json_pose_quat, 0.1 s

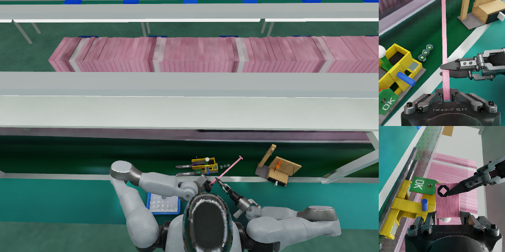R 358 -109 154, 71 70 -2, -15 17 97, 42. L 333 -78 154, 40 -48 -78, -77 -64 0, 12. Camera -81 37 1383, 57 3 -82, 2 -100 -2
{"right": {"position": [0.358, -0.109, 0.154], "rotation": [0.343, 0.199, 0.684, 0.612], "gripper": 0.042}, "left": {"position": [0.333, -0.078, 0.154], "rotation": [0.143, 0.854, -0.401, 0.300], "gripper": 0.012}}

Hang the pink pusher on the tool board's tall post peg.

{"right": {"gripper": 0.000}, "left": {"rotation": [0.142, 0.855, -0.398, 0.301], "gripper": 0.025}}
